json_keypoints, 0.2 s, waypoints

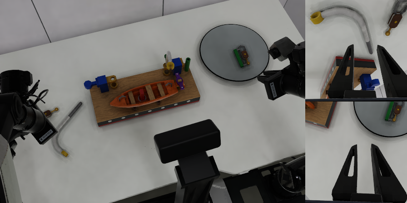R 231 -293 187, 68 19 -71, 26 -97 0, 20. L 301 274 84, 24 -15 -96, 90 42 16, 34. Camera -105 101 902, 43 -13 -89, -28 -96 0
{"right": {"points": [149.6, -315.0, 271.6, 226.1, -273.2, 186.7, 236.6, -312.1, 186.6]}, "left": {"points": [272.8, 291.6, 198.9, 325.7, 285.0, 88.1, 277.3, 262.6, 79.4]}}

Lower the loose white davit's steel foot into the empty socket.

{"right": {"points": [149.5, -315.0, 271.5, 226.0, -272.9, 186.7, 236.7, -312.4, 186.6]}, "left": {"points": [280.0, 289.7, 190.3, 327.3, 285.5, 76.8, 280.2, 258.8, 71.2]}}
